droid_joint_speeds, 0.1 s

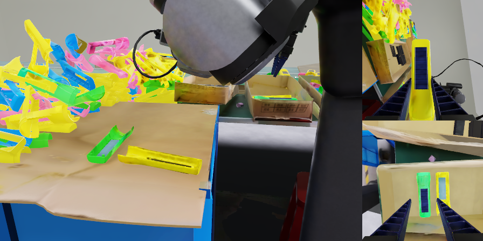R joints 37 -49 -39 -134 -70 84 -105, 177 -431 94, 30 10 -95, 30 -95 0, 55. L joints -33 49 -58 -119 119 -3 87, 334 -99 216, 41 -91 -4, -17 -12 98, 41. Camera 25 683 261, 42 -85 -32, -90 -44 0

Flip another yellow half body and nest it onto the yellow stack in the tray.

[0.00, 0.00, 0.00, 0.00, 0.00, 0.00, 0.00, 0.46, 0.25, 0.07, 0.01, -0.30, -0.14, -0.31, -0.48, 0.75]
